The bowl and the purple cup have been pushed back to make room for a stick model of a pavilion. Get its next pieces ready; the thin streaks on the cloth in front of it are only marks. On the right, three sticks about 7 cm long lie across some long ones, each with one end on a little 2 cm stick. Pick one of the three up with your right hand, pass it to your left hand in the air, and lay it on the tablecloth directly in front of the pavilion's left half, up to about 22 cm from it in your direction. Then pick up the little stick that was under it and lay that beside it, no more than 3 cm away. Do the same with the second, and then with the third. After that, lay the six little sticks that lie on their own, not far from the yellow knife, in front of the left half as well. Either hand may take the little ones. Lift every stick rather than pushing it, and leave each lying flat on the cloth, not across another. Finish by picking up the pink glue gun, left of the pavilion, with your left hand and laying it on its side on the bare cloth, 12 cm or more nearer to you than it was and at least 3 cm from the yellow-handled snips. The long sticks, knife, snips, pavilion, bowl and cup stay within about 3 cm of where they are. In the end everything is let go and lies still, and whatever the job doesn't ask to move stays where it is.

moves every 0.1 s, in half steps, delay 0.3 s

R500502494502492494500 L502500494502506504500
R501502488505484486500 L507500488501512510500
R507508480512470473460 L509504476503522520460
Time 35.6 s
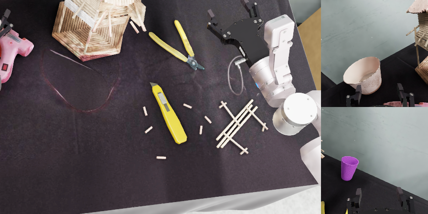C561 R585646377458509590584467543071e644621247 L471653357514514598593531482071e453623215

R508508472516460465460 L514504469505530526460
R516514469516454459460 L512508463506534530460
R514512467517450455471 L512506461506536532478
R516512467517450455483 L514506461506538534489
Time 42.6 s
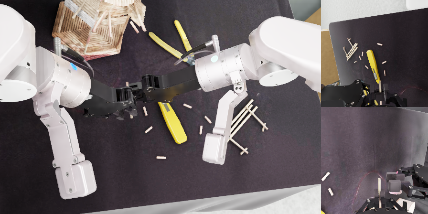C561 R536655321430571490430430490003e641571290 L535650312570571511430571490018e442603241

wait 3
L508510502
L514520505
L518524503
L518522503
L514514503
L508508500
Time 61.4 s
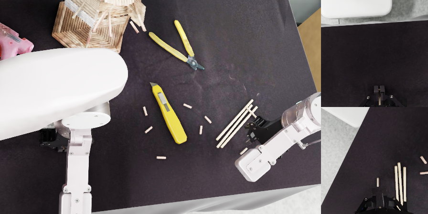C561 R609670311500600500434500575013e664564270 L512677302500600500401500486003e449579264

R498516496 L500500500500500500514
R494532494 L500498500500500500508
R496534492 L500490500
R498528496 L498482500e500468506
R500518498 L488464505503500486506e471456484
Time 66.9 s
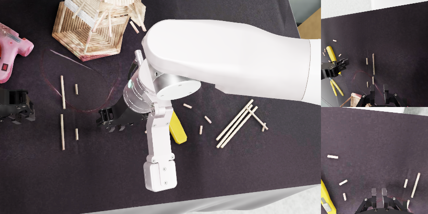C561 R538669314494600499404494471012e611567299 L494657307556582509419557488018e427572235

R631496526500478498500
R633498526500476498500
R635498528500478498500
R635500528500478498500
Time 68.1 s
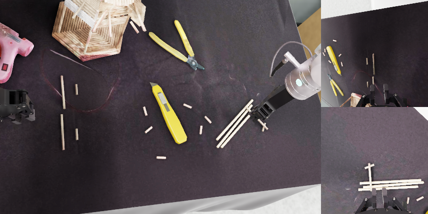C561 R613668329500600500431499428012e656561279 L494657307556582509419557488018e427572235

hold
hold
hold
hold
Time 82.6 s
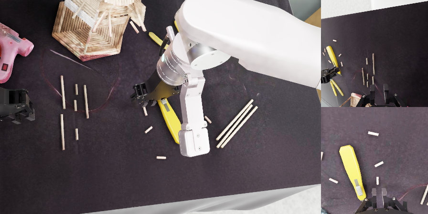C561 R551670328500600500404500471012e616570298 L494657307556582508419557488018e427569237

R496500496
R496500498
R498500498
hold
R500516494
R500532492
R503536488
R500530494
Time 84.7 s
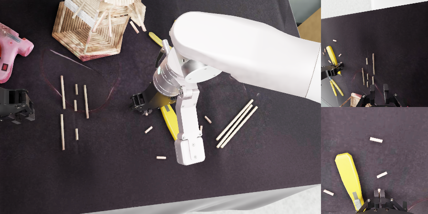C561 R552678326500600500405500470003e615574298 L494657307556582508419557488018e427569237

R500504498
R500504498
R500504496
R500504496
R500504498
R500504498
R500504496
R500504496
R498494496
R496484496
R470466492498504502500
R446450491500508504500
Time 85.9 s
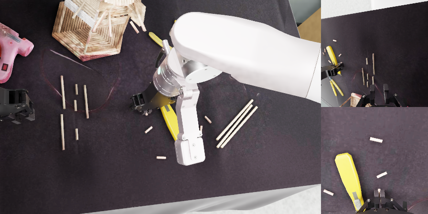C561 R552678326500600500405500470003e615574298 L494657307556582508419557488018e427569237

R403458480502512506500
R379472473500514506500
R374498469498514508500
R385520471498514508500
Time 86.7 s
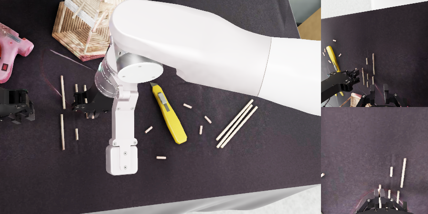C561 R522673318494600499402494484003e597576297 L494657307556582508419557488018e427569237

R500508502
R502502502
R500500500
hold
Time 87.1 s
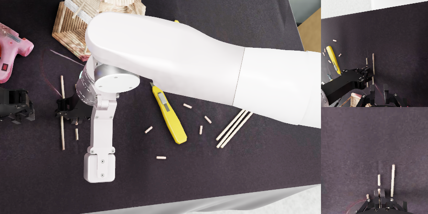C561 R517677317493600499401493486003e591580296 L494657307556582508419557488018e427569237

R500498500500500500514
R500498500500500500508
R502490500500500500505
R506484500
R518470503500514500500
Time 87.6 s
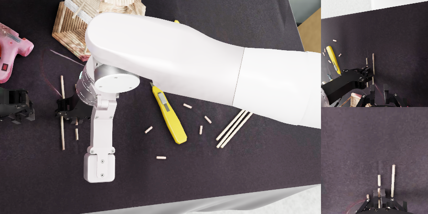C561 R517677317493600499401493486008e591580296 L494657307556582508419557488018e427569237

R532458504500526500500
R558462503498542498500
R574470502498554498500
R584482501498558496500
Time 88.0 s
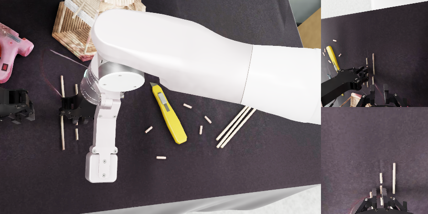C561 R520674317494600500400494492011e595578297 L494657307556582508419557488018e427569237

R586488499498560496500e570470502
R584494497498560498500e568470500
R592494503500558496500
R578502500498552496500
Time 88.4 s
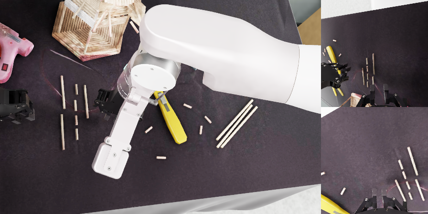C561 R535670317497600500405497531011e609576298 L494657307556582508419557488018e427569237

R562506500498544496500
R532508498498526500500
R516508499500512500500e508488500
R502502498e498484502
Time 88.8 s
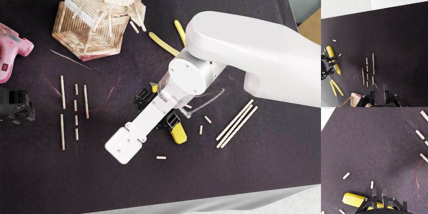C561 R552670317500600500425500566011e621572297 L494657307556582508419557488018e427569237

hold
R498496500
hold
hold
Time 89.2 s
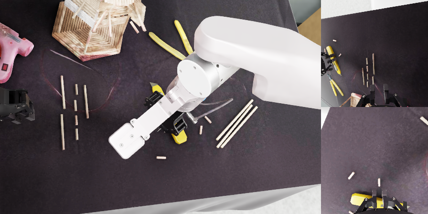C561 R555671317501600500431501572011e624572297 L494657307556582508419557488018e427569237

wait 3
R496514498
R492530496
R494536492
R498532494
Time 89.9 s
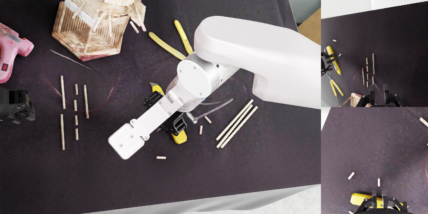C561 R555671317500600500431500572011e623572297 L494657307556582508419557488018e427569237

R500520498
R500512500
R500508500
R500508500
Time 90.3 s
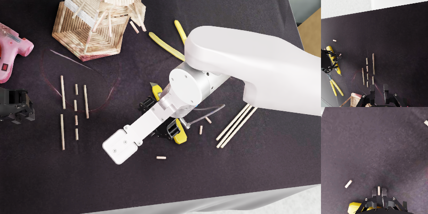C561 R554676316500600500431500572011e622575297 L494657307556582508419557488018e427569237

R500506500
R500504500e494492502
R500506500500498500495e494492502
R500508500500496500495
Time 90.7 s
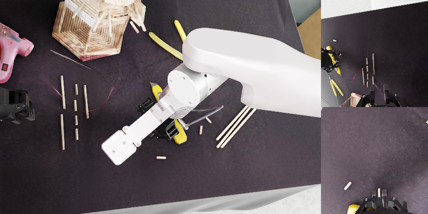C561 R554677316500600500431500572011e621575297 L494657307556582508419557488018e427569237

R500506500500498500495
hold
hold
hold
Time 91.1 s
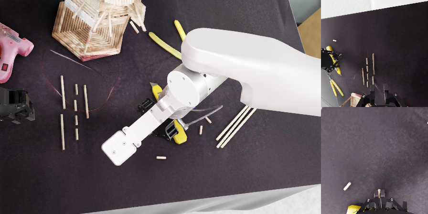C561 R554678316500600500430500572004e621574297 L494657307556582508419557488018e427569237

R502504498500500500507
R502502498
R500502498
R500504498
R502504498
R502502498
R500502498
R500504498
R502504498
R500494498
R498484498500498500500
R480466497500482502500
R464454500500468502500
R440460499502448504500
R426470498504436506500
R422486496504432504500
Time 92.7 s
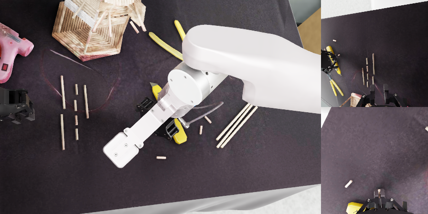C561 R552674315500600500425500566003e619572297 L494657307556582508419557488018e427569237

R422498498502432504500
R426512496502434504500
R430522498504440504500e430506496
R450532495502458502500
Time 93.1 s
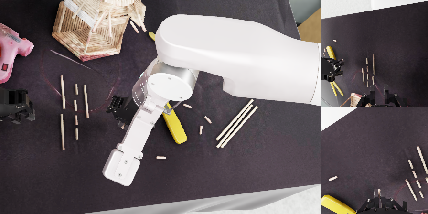C561 R537670314496600500403496526003e610569299 L494657307556582508419557488018e427569237

R470534498500474500500
R490528501500490500500
R496520500
R500510500e504518498
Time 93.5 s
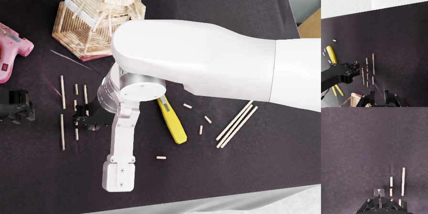C561 R524674314493600499401493489003e598570298 L494657307556582508419557488018e427569237

Re504514498
hold
hold
hold
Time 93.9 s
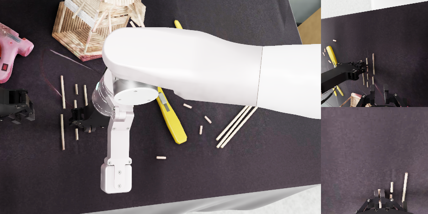C561 R524678314493600500401493486003e596573298 L494657307556582508419557488018e427569237

R502498500498500500514
R502496500500500500508
R502488500500500500505
R506482500500502498500
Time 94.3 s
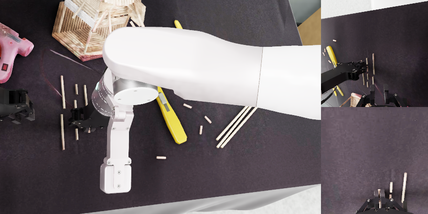C561 R523678313493600499401493486005e596574298 L494657307556582508419557488018e427569237

R514470497500518498500
R524462493500532500500e542490504
R541468486498548500500e556494505
R551474481498562500500
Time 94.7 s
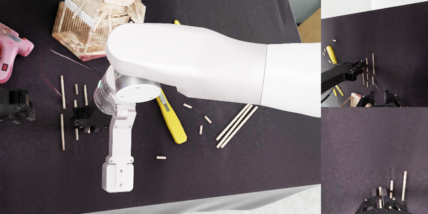C561 R525675313494600499401494489012e598573298 L494657307556582508419557488018e427569237

R557482479496566498500
R557486479496568498500
R557494477496568498500
R558498473496568498500
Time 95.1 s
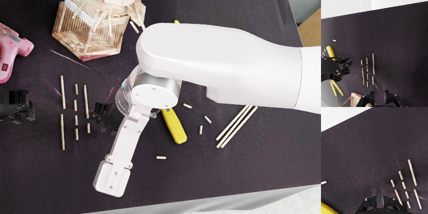C561 R533670311495600501404495527012e608572299 L494657307556582508419557488018e427569237

R557500477498568498500e553510489
R555498477498568498500e553514485
R557498477496568498500
R556500475496570500500
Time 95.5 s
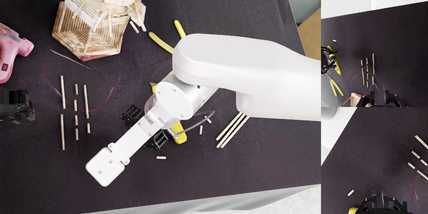C561 R546669308497600502430497571012e620574297 L494657307556582508419557488018e427569237

R549504479496560500500
R541508478496550500500
R523510487498532500500
R522508499502520496500e500464508
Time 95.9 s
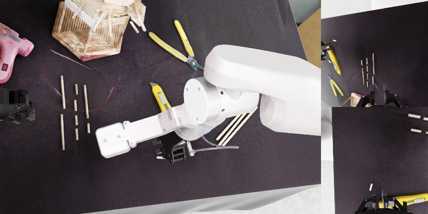C561 R558669304500600501472499596012e630578293 L494657307556582508419557488018e427569237

R514504503502506498500
hold
hold
hold
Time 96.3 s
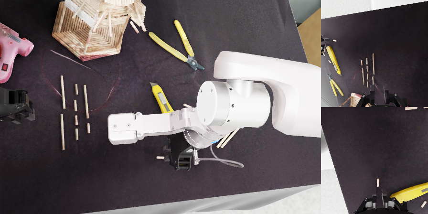C561 R562671302500600500492500600012e633576293 L494657307556582508419557488018e427569237

hold
R494514500
R490530499500502500500
R492534498
R494530498e482502507
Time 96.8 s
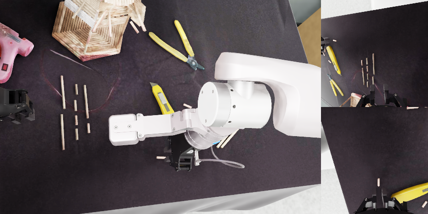C561 R562671302500600500492500600012e633576293 L494657307556582508419557488018e427569237

R496518500e483488509
R502510504
R500504504
R500504502
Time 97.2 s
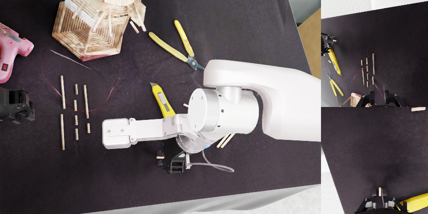C561 R561677301500600499493501600012e631578293 L494657307556582508419557488018e427569237

R500504502e487480509
R500506502e483474511
R500506502502500498495
R500506502502500498495
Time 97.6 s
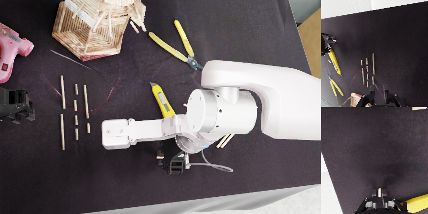C561 R561677302500600499493501600011e630576294 L494657307556582508419557488018e427569237

R502506500500500500495
R502504500e494488504
Re494488504
hold
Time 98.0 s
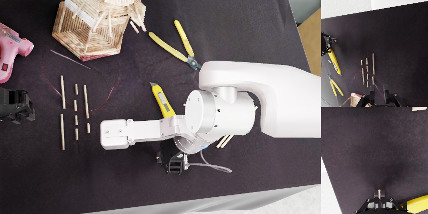C561 R560678302500600500493500600003e628573295 L494657307556582508419557488018e427569237

R502504500500500498507
hold
hold
hold
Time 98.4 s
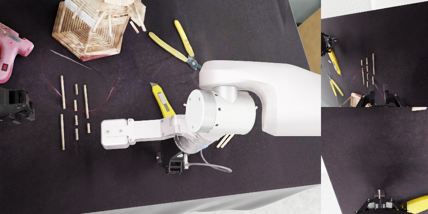C561 R560678302500600500493500600003e628572295 L494657307556582508419557488018e427569237

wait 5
R502494500
R500484500500498500500
R486470499502484500500
R472462500502470502500e459430516
R452464501502450502500e431414518
R448468507504438500500
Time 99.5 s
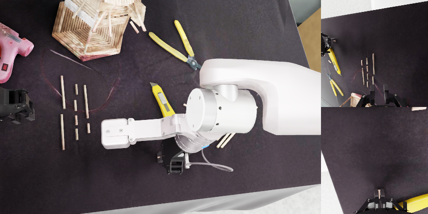C561 R560676302500600500491500600003e626570296 L494657307556582508419557488018e427569237

R442478507506432500500
R442484507506432502500
R440490505504432502500
R440494505504432502500
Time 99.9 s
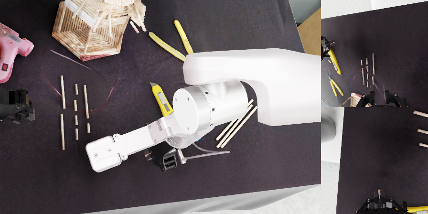C561 R551670301498600500456499590003e615557298 L494657307556582508419557488018e427569237

R438500504504434502500e454510499
R438502502504434502500e464524500
R432508496500434504500
R432512496502434504500
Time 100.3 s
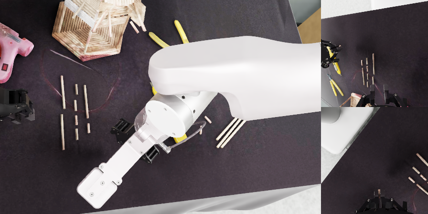C561 R539669302496600501418496557003e601551298 L494657307556582508419557488018e427569237

R440518501504438502500e460540498
R444524499502442502500e470554498
R454528493498462504500
R468528494498478502500
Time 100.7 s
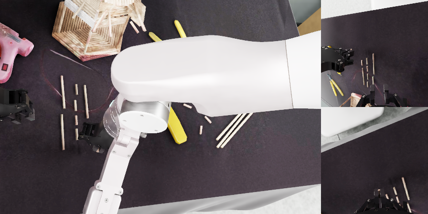C561 R526670302494600501401494511003e593555297 L494657307556582508419557488018e427569237

R486524495500490500500e500540500
R494518496e512542503
R494510492
R492502498
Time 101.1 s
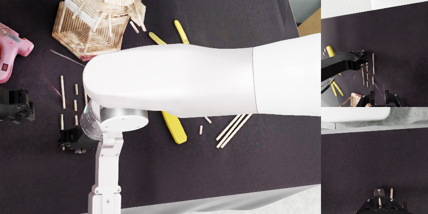C561 R520675302494600500401494486004e588563297 L494657307556582508419557488018e427569237

R494498500
R496498498
R496498498
R496498498
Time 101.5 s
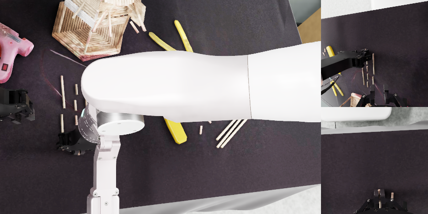C561 R519677302494600499401494485004e589567297 L494657307556582508419557488018e427569237

R496500498
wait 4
R498498500500500502514
R500496500500500502508
R502488500500500500505
R504482502e520512503
R521470515500488500500e538502508
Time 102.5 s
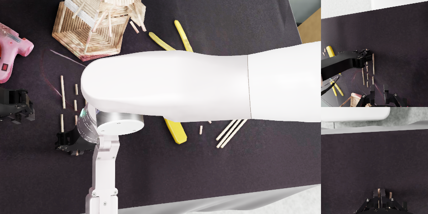C561 R519677302493600499401493486009e590567297 L494657307556582508419557488018e427569237

R541466520500476500500
R572466542502460498500
R591470553504446496500
R609482564504444496500e580474503
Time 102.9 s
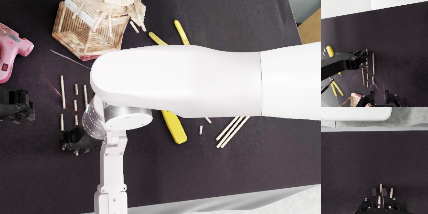C561 R521673303493600498402493480012e595567298 L494657307556582508419557488018e427569237

R609488562502442496500e580488499
R609496560502442496500
R607496558502442496500
R609500556502442496500
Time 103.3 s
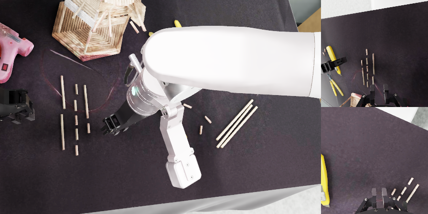C561 R539668313496600498418495443012e607561299 L494657307556582508419557488018e427569237

R607502556502444496500
R597508550500448496500e527462492
R599512548500452494500e512452493
R574510536502468494500
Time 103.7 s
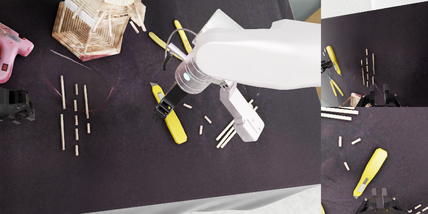C561 R558668325498600500448498415012e621560298 L494657307556582508419557488018e427569237

R541508518502488496500
R510504505
R508500504
R504498504
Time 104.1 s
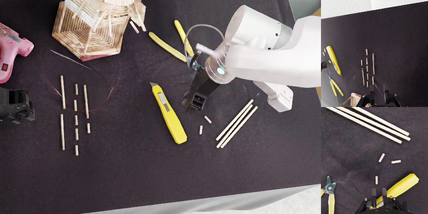C561 R572670332500600499473499404012e624555297 L494657307556582508419557488018e427569237

R504498504
R504500504
R504500504
R504500502
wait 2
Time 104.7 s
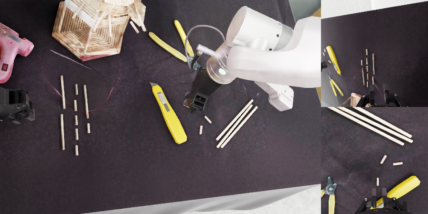C561 R573671332500600500474500404012e624555297 L494657307556582508419557488018e427569237

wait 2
R504516498
R508530496500502500500
R512536495
R508530496
R504520498e508526498
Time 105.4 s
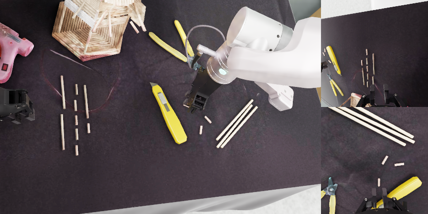C561 R574672332500600500474500404012e624556297 L494657307556582508419557488018e427569237

R502512500e508524498
R496508496
R498506498
hold
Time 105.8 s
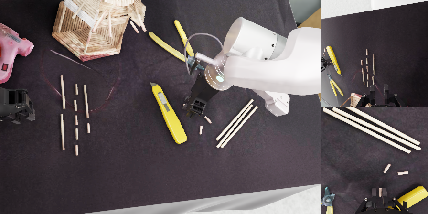C561 R575677332500600500473500404012e625560297 L494657307556582508419557488018e427569237

hold
R500504500500500498495
R500506500500500498495
R500504498500500500495
hold
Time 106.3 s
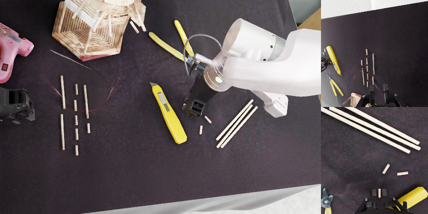C561 R575678332500600500473500404010e625561297 L494657307556582508419557488018e427569237

hold
hold
hold
R498492496
